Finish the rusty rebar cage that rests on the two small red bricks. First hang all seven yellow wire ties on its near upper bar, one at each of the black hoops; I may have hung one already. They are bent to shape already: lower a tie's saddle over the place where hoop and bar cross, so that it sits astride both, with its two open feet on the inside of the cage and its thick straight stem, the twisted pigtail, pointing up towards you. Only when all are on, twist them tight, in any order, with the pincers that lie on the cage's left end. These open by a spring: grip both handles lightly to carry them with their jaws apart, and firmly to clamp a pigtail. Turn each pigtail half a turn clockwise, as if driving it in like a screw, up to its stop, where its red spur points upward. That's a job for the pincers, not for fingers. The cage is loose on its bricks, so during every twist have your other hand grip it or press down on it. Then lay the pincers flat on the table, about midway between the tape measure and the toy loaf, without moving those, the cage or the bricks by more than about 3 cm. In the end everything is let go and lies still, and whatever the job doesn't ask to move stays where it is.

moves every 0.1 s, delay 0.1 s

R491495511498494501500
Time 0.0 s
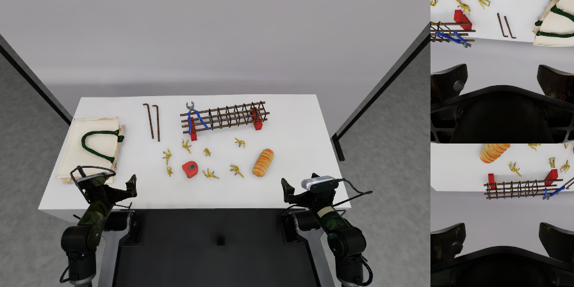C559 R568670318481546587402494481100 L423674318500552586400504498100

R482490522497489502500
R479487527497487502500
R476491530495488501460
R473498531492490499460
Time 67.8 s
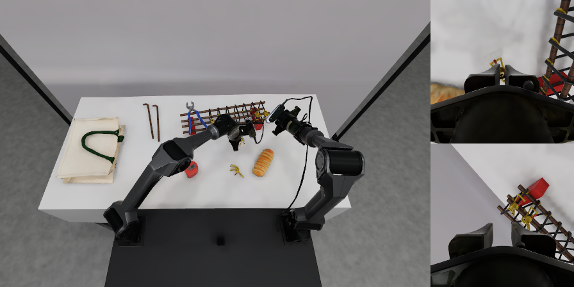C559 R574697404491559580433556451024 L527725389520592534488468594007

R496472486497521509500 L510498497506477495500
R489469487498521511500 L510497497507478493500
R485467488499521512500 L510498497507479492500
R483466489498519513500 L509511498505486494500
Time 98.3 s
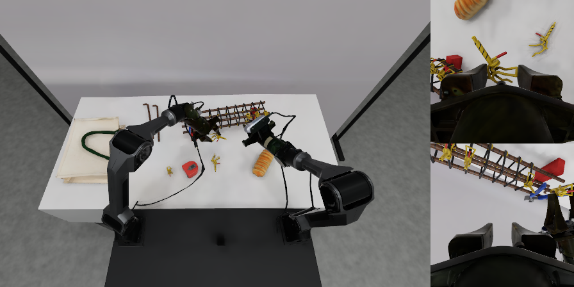C559 R532686382450536579422519441025 L502704384555583509425553460043

R484506497503491509500 L518475514507500487490
R485508497502491509500 L519475515508500488490
R486508497501491508500 L518477514508500489490
R492505499501494505500 L514482510506500492490
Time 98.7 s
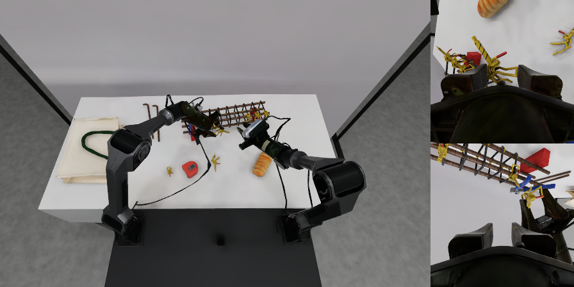C559 R527688381440529574426514434025 L506700387563576515432563462043

R493504499500495505500 L510485506504501495490
R493505499500495506500 L508487503503501497490
R492506498499495507500 L507488502502501497490
R492506498499494506500 L507488502503502497490
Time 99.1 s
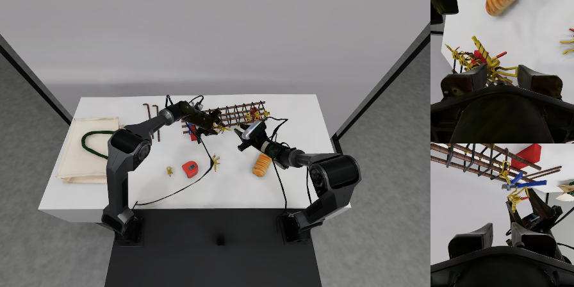C559 R524689380434526571429511430025 L507699388565574516434565463043

R492505498499494506500 L507488502503502498490
R493505498499494506500 L506489502502501498490
R494503500500496505500 L504492501
R497501501500498504500 L502496499
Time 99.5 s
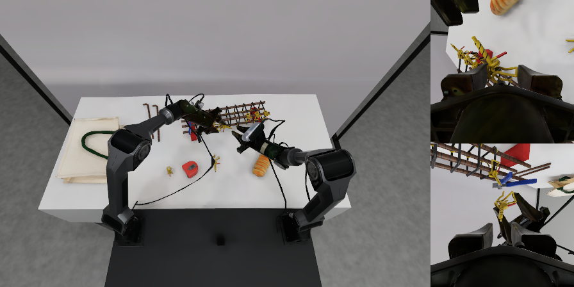C559 R521691379428524566434507425025 L508697390566573518435567465043

R499499502 L501498498
R500499503 L501498498
R501499503 L501499498
R501499503 L501499498
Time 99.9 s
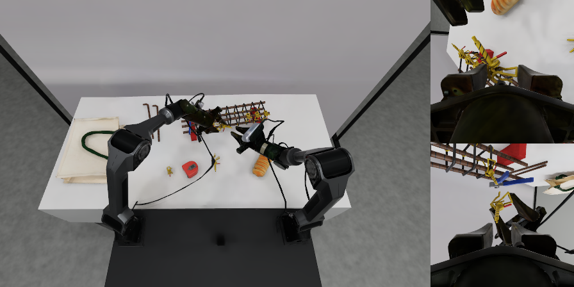C559 R521691378428523565434506425025 L508697390566573518435567465043

R501499503 L501499499
R500499502
hold
hold
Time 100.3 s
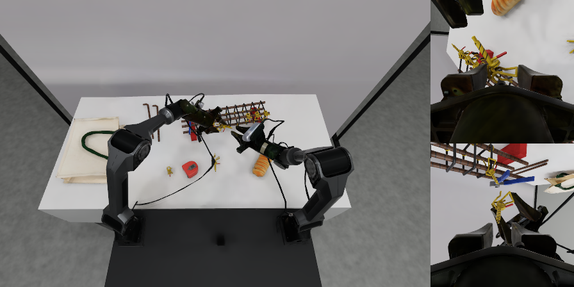C559 R521691379428522565434505425025 L508697389566573517435567464043

hold
R502505502498502507500
R503509503495505514500
R497509509496504512500
R491507514497504508500
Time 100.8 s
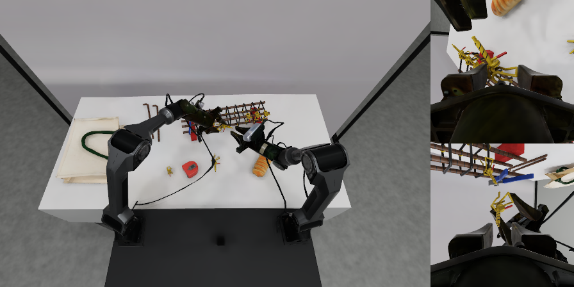C559 R521693380427517567432496427025 L508697389566573517435567464043

R487504515499502503500
R485502515
R489501511
R493503507
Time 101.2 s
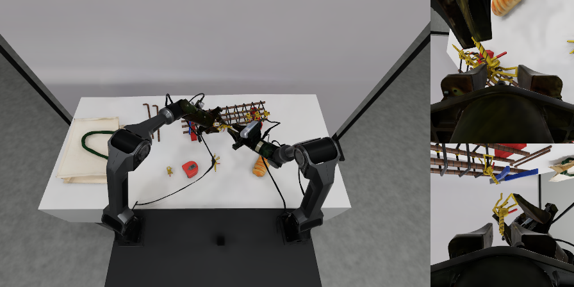C559 R517694385427515567432494427025 L508697389566573517435567464043

R497504504
R499504502
R500503501499501499481
R500503500499501499481
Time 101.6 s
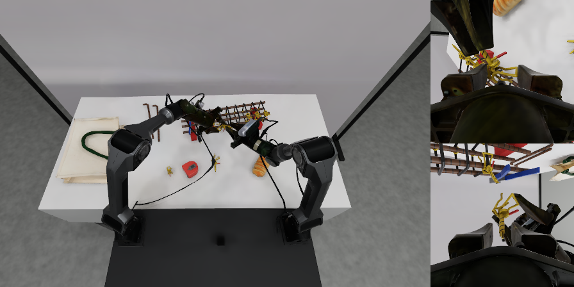C559 R516694386427515567431494427014 L508697389566573517435567464043

R500503500499501499492
R500503500
R500502500
R500502500
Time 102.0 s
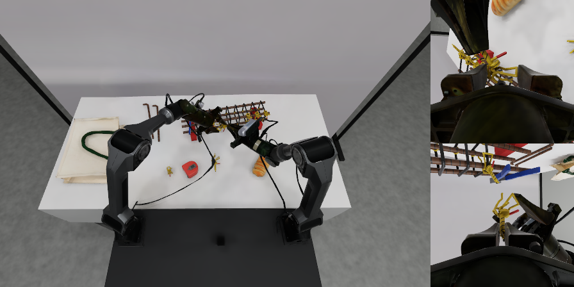C559 R516694386428515568431493428007 L508697389566573517435567464043

R500502500 L500500499500500500519
R500502500 L500500499500500500519
L500500499500500500513
R500497500
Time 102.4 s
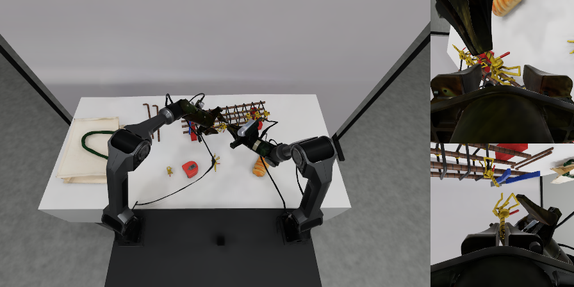C559 R516696386429517568430493428007 L508696389567573517435568465060

R499496500
R499497500
R500497500
R500497500 L489491498
R500497500 L479480495
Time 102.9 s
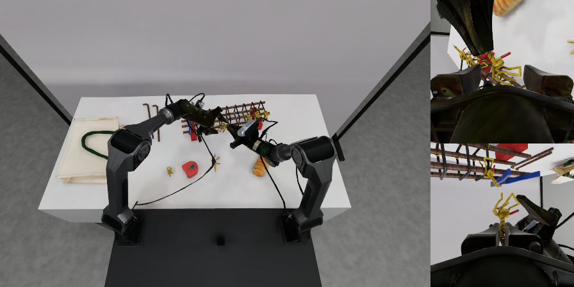C559 R516695386428517568431493428007 L508696389567572518436568465060

R505500509501498493500 L481483494
R512503518502497485500 L486493497
R516504524503497479500 L492514492496499509500
R518502525504496477500 L494530485492497515500
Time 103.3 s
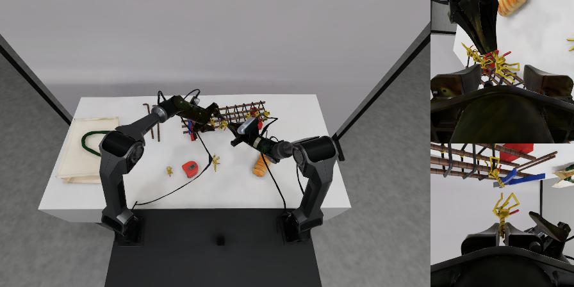C559 R518696391429523567432502427007 L504690388567572519437568464060

R517499523505497477500 L495541480490495520500
R517498522506497476500 L496547479489494522500
R513499514504498483500 L496537486492496517500
R513499514504499484500 L495538488494496516500
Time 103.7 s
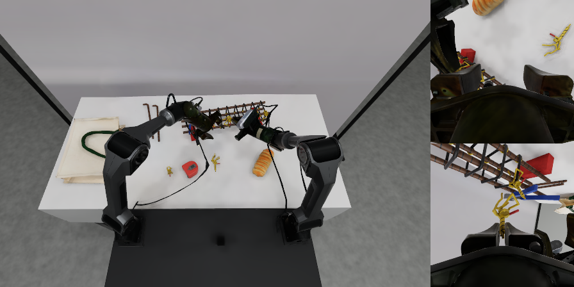C559 R522697398432535565439523424007 L504701381550586513426550454060

R514500515504499484500 L496539489496496517500
R513499514503500486500 L497535491497496515500
R514501514503500485500 L497539491497496516500
R514503515503501484500 L496542491497496517500
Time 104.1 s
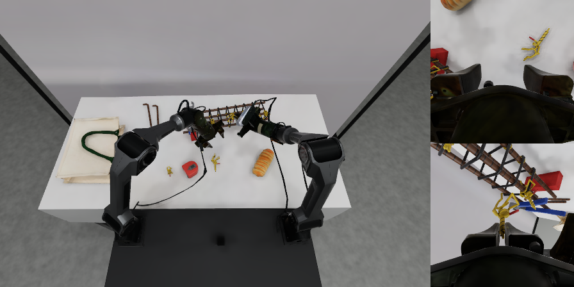C559 R525697402436542565445535424007 L504711378536593511422536449060

R514504515503501484500 L496540491498496516500
R514507515502501484500 L496542491499497516500
R513510513501501485500 L496539492500498515500
R512511511500501487500 L496536494500498513500
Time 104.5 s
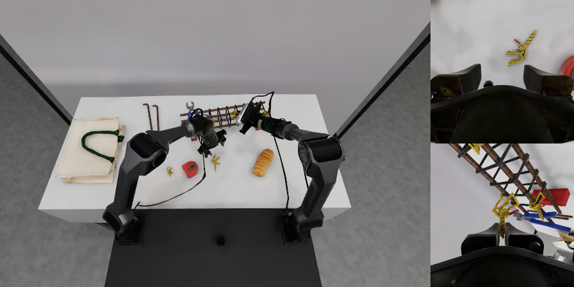C559 R528698406443548566453546425007 L504723374520598510419522445060

R511510509500501489500 L496531495500499512500
R509508507500501491500 L496524497500499509500
R508509508500501491500 L496515499500499506500
R508510508500502491500 L496509500500500504500
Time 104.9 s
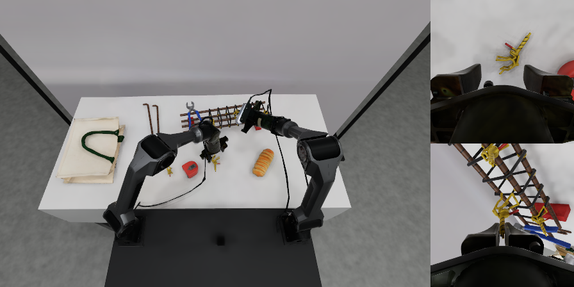C559 R530700409447553566458551425007 L504730373511599510419515444060

R509510508500502492500 L496506501500500503500
R508510508500502492500 L497505501
R508509507500501492500 L497505501
R507509507500501491500 L497505501
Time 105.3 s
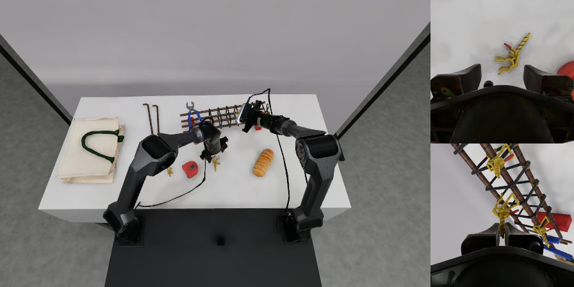C559 R532703411451556567460554426007 L504730373511599510419515443060

R508508507500501491500 L497505501
R506506505500501494500 L498503500
R506504504500502496500
R505502503
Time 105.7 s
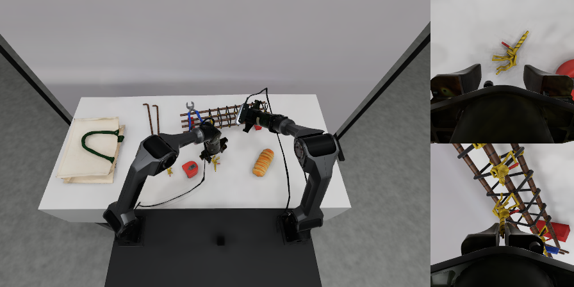C559 R533705412454559566465557425007 L503731373509599510418513444060

R505501503
R504501502
R504500502
R504500502
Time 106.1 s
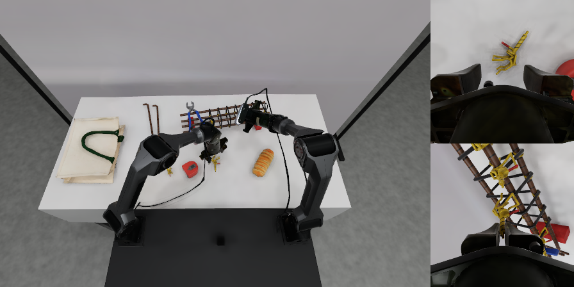C559 R533705412455559567465557426007 L503731373509599510418513444060

R503500502
hold
hold
hold
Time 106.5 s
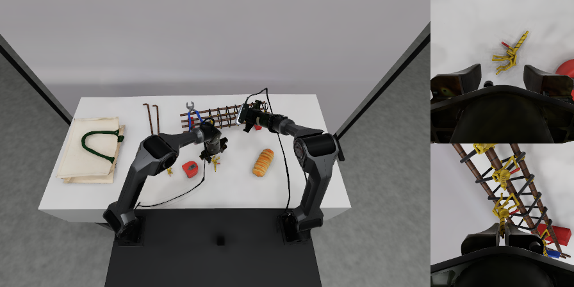C559 R534705412456560567465557426007 L503731373509599510418513444060

hold
R498500499500499502500 L501515502
R496499499499498503500 L502530503
R496499499499498503500 L502528503
R496503498 L502522504
R497507498 L503515504
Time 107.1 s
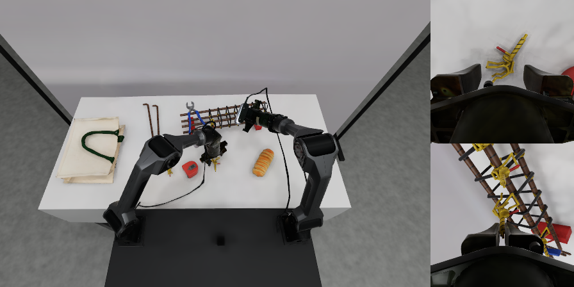C559 R533705412455559567464556426007 L503740372507599508418510444060

R498511499 L503511505
R498513499 L502509505
R498513498 L502505504
R498513498 L502501504
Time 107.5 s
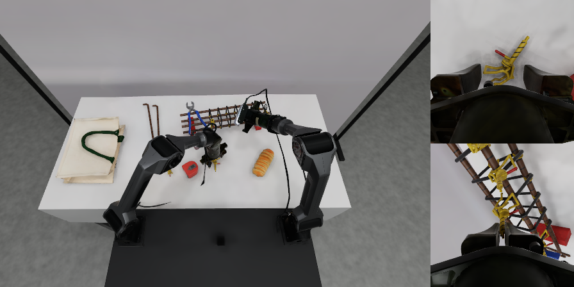C559 R533708413455559567464557426007 L503743372507599508418510444060

R498512498 L502500504502500498476
R498511499 L502499504502500499476
R498510499 L501500504502500499486
R498509498 L500500502501500499494
